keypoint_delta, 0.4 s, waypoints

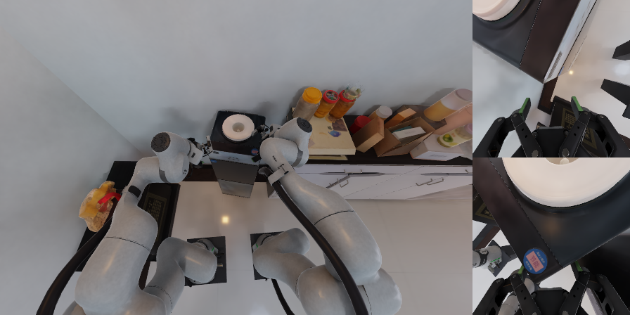R 118 753 402, -36 92 13, 67 16 72, 86. L -197 743 400, 14 92 36, 30 31 -90, 86. Camera 1662, 0 89 46, 100 0 0

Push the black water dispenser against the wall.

R473490521501500509497496501 L500500500
